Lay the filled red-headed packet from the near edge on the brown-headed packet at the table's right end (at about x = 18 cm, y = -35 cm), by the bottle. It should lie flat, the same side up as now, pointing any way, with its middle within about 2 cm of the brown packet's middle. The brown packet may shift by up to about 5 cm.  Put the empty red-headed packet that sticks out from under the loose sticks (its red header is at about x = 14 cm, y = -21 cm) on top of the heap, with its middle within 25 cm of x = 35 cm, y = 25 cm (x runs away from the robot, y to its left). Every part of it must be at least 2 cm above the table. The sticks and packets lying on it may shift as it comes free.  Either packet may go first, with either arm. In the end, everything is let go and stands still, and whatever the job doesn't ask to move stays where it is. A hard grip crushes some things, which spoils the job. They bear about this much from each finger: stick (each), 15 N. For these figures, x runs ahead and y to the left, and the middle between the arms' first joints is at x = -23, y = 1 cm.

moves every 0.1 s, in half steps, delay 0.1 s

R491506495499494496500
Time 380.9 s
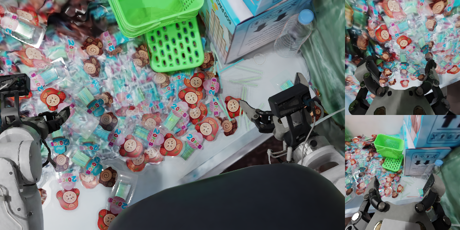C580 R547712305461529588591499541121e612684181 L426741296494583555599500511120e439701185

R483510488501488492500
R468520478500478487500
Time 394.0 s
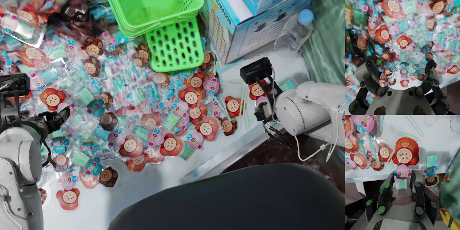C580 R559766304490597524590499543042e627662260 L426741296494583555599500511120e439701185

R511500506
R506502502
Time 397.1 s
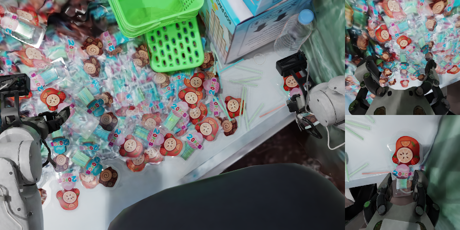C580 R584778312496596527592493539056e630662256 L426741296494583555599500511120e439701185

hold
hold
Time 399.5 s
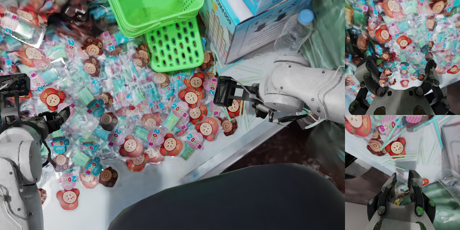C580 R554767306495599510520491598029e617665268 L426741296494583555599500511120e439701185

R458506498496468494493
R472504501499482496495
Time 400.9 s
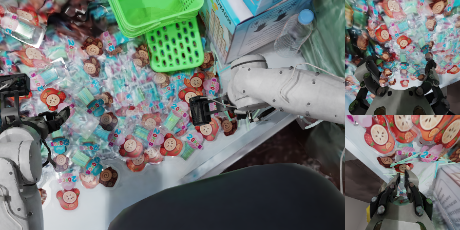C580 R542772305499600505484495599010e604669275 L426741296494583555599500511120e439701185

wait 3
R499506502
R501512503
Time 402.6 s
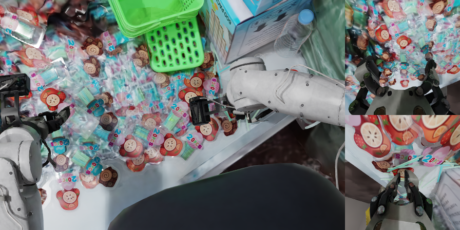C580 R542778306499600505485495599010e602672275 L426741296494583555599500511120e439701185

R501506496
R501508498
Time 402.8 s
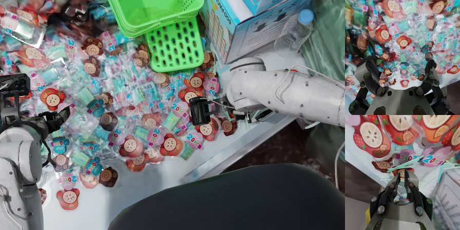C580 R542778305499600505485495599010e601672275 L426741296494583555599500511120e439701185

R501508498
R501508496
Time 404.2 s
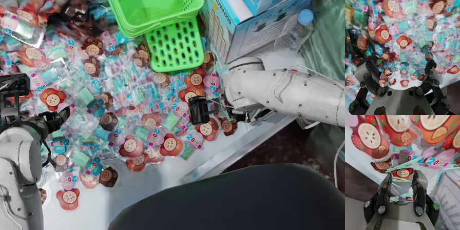C580 R542779306499600505485495599058e601672275 L426741296494583555599500511120e439701185

R495500502499500502508
hold
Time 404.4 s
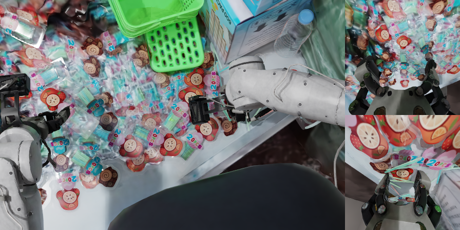C580 R542779306499600505485495599068e601672275 L426741296494583555599500511120e439701185

hold
hold
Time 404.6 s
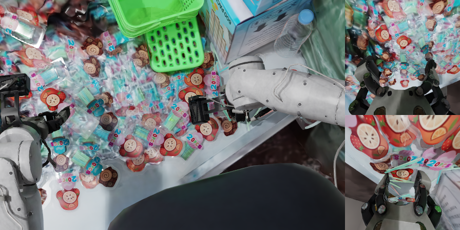C580 R541779307498600505485495599069e600672275 L426741296494583555599500511120e439701185

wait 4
R499502497501498498500
R499504497501496498500
R499506497
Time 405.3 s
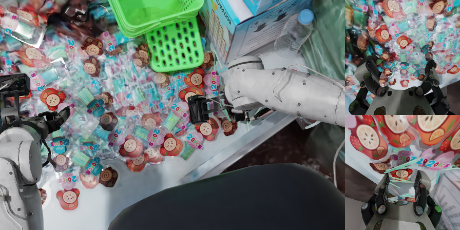C580 R541779307499600505485494599069e600672275 L426741296494583555599500511120e439701185

R501506496
R501506496
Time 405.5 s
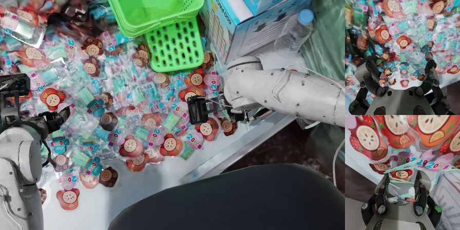C580 R541779307499600506484494599069e600672275 L426741296494583555599500511120e439701185

R503508497
R504508495
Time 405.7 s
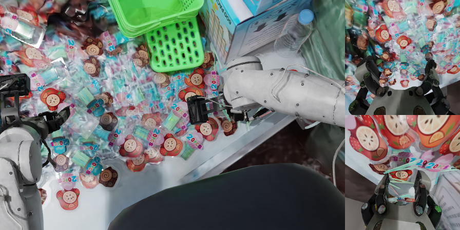C580 R541779307499600506484494599069e600672275 L426741296494583555599500511120e439701185

R504508495
R502510494
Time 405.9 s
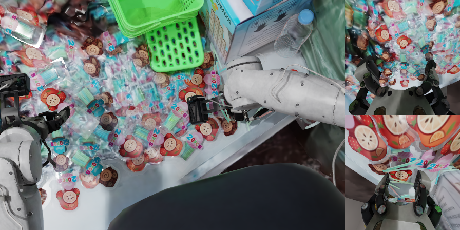C580 R541780307499600506484494599069e599673275 L426741296494583555599500511120e439701185

R502510494
R503508492
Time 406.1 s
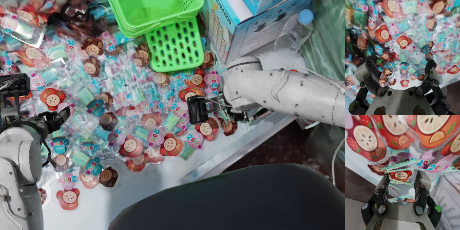C580 R541780307499600506484494599069e599673275 L426741296494583555599500511120e439701185

R504508495
R504510495
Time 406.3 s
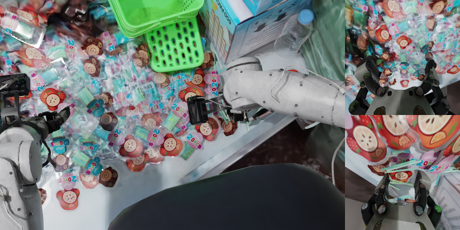C580 R541780307499600506484494599069e599673275 L426741296494583555599500511120e439701185

R502510494
R500500500
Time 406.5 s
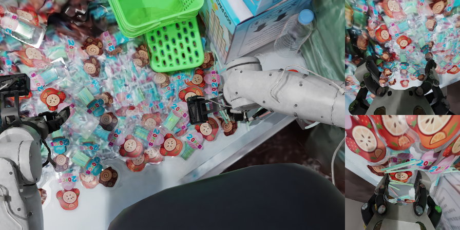C580 R541781307499600506484494598070e599673275 L426741296494583555599500511120e439701185

hold
hold
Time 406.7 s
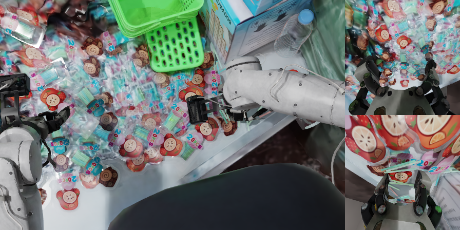C580 R540780307499600506484494599070e599673276 L426741296494583555599500511120e439701185

hold
R503502499500500500495
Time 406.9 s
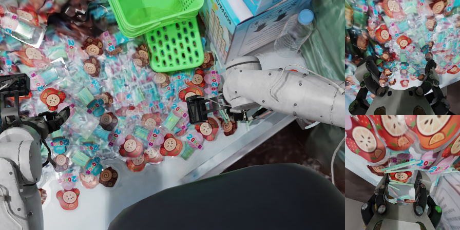C580 R540780307499600506484494599070e599673276 L426741296494583555599500511120e439701185

R501502498500500500495
R501504498500500500492
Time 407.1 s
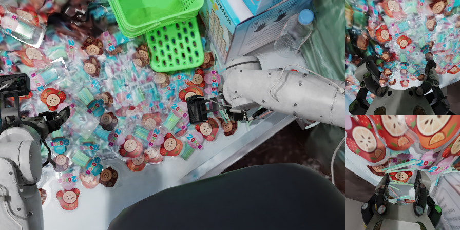C580 R540780307499600506484494599068e599673276 L426741296494583555599500511120e439701185

R503504499500500500492
R503502499500500500492
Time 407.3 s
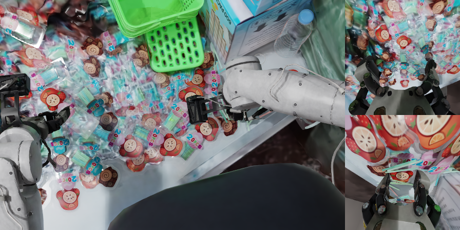C580 R540780307499600506484494598064e599673276 L426741296494583555599500511120e439701185

R502502501500500500492
R503504499500500500492
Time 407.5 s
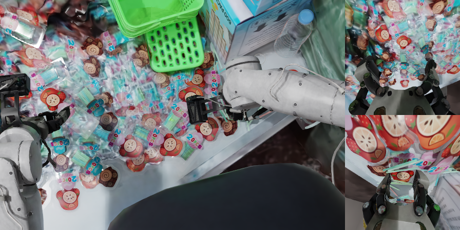C580 R540780307499600505484494598060e599673276 L426741296494583555599500511120e439701185

R503504499500500500492
R502504501500500500495
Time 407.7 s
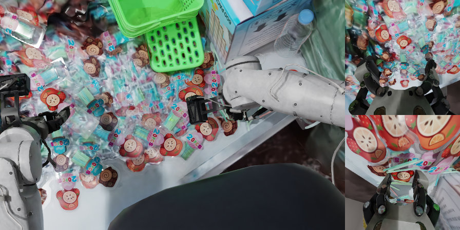C580 R540780307498600505483495598058e599673276 L426741296494583555599500511120e439701185

R502504501502502501495
R502504501503502499506
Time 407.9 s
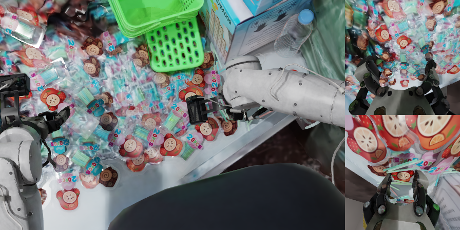C580 R540780307498600505483494598058e599673276 L426741296494583555599500511120e439701185

R503504499
R503504497
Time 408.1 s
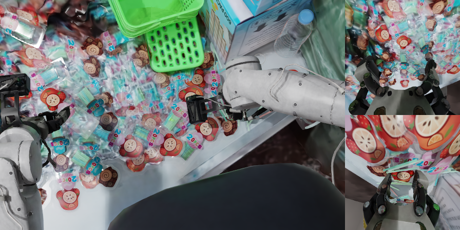C580 R540780308498600506484494599058e599673276 L426741296494583555599500511120e439701185

R503504497
R503504497
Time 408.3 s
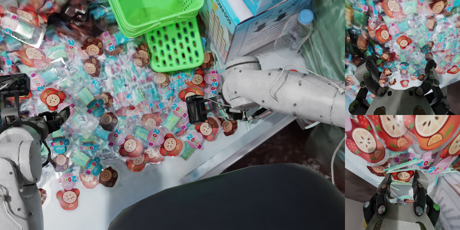C580 R540780308499600506484494599058e599673276 L426741296494583555599500511120e439701185

R507494498498500493500
R511484498496500486500
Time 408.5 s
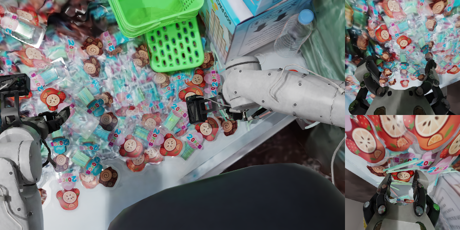C580 R541780307500600506484494599058e598673276 L426741296494583555599500511120e439701185

R510474501497500484500
R511470504498500482500
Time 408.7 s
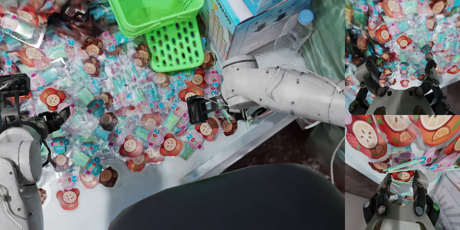C580 R542778307506600504484497599058e597672276 L426741296494583555599500511120e439701185

R520462503493500476500
R528456504491500471500
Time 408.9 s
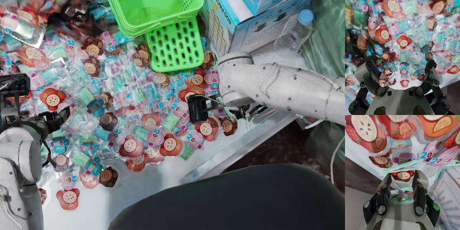C580 R545775307514599502484500599058e596672278 L426741296494583555599500511120e439701185

R533456508494502468500
R531458507496502469500
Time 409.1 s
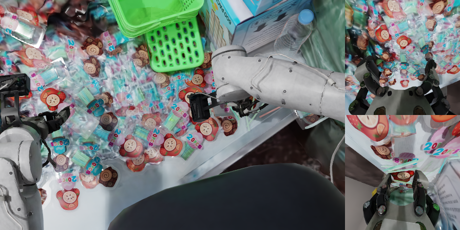C580 R548771307525597499485505599058e593670279 L426741296494583555599500511120e439701185

R528458506496502471500
R530458506494502470500e455458531
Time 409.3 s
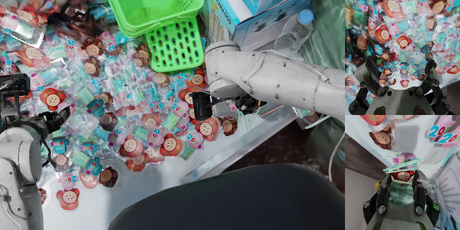C580 R552766307537593497487509599058e590669281 L426741296494583555599500511120e439701185

R521470505496502475500e454448533
R522472516503500480500
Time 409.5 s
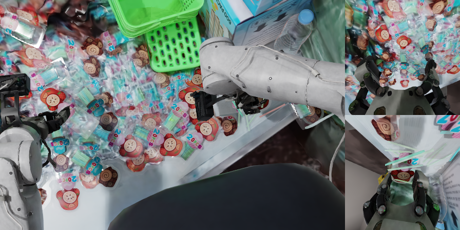C580 R555763306545589493489514598058e585665284 L426741296494583555599500511120e439701185

R512486508501500490500
R502494505
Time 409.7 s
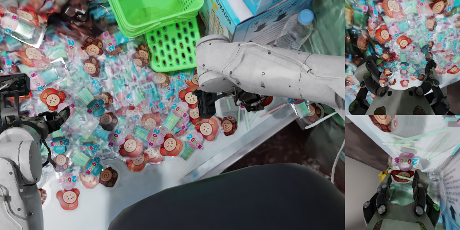C580 R556761307550586493490514599058e582662285 L426741296494583555599500511120e439701185

hold
hold
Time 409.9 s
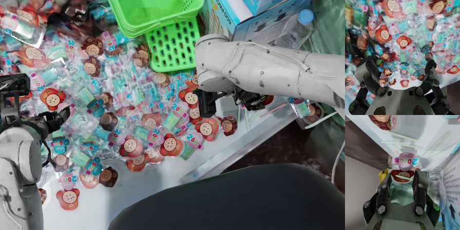C580 R557760307551586493490514599058e582662286 L426741296494583555599500511120e439701185

hold
hold
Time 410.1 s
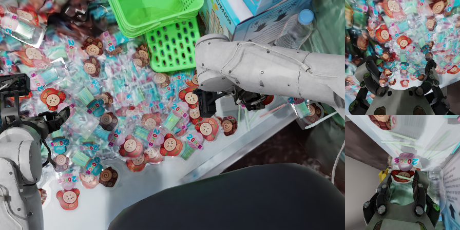C580 R557760308551586493490514599058e582662286 L426741296494583555599500511120e439701185

R496502501501500509500
R490506499500500517500
R488508498501500526500
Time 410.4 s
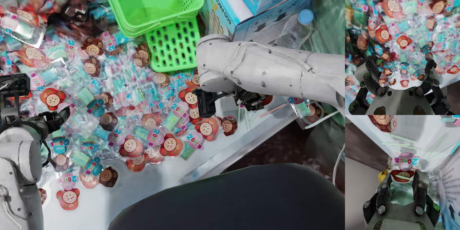C580 R556761307547588494489513599058e584661286 L426741296494583555599500511120e439701185

R482510498501500532500e544466503
R482510498500502536500e546466502
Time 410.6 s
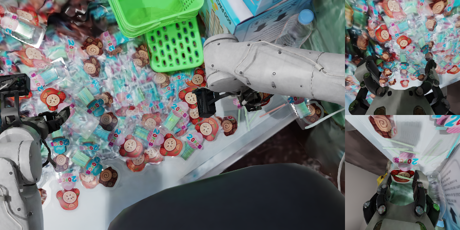C580 R554762307537593494488511599058e588660285 L426741296494583555599500511120e439701185

R487506502502500535500
R486510497501502534500
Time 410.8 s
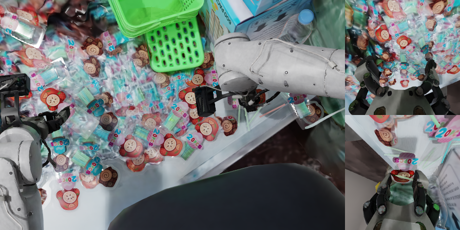C580 R551763307525597495487509599058e593656285 L426741296494583555599500511120e439701185

R481510493500502536500
R481512493500502536500
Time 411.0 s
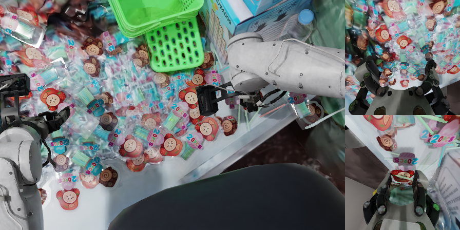C580 R549764307512599495486507599058e598656284 L426741296494583555599500511120e439701185

R484512490501502534500
R484512492501500534500
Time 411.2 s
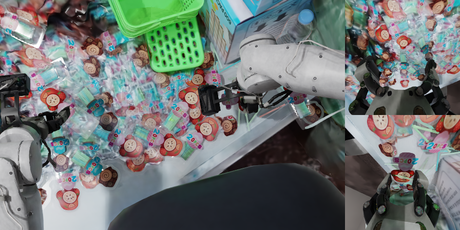C580 R547766307498600495486504599058e603656282 L426741296494583555599500511120e439701185

R482512491500500536500
R481512493500502536500
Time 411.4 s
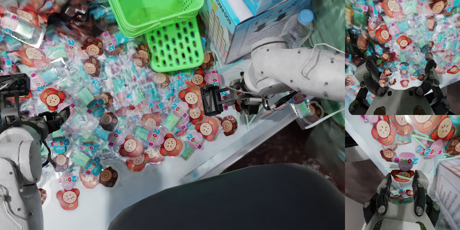C580 R544767306485599496485502599058e608656279 L426741296494583555599500511120e439701185

R479512493500502536500
R469510497501502534500
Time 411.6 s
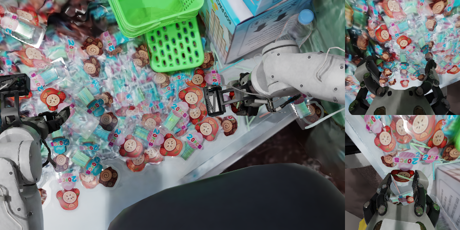C580 R541768306471596496485499599058e611657277 L426741296494583555599500511120e439701185

R460508500502504530500e509528482
R447498507504504514500e489526496
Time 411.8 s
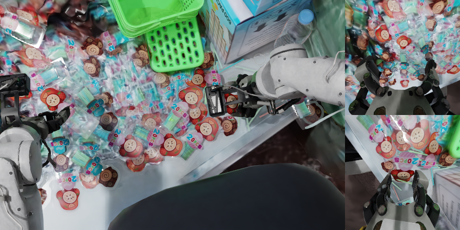C580 R537768306460591497486497599058e612659275 L426741296494583555599500511120e439701185

R439492510503506499500
R446490508
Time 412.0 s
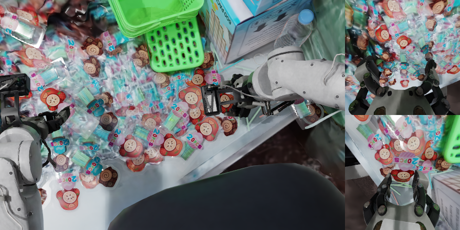C580 R532768306458591499488495599058e611662275 L426741296494583555599500511120e439701185

R448486509507502492500
R444484514510508484500
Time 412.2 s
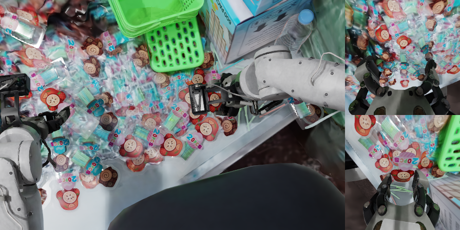C580 R527768307460591501489494599058e607662277 L426741296494583555599500511120e439701185

R423474509509506486500
R426476510510506484500
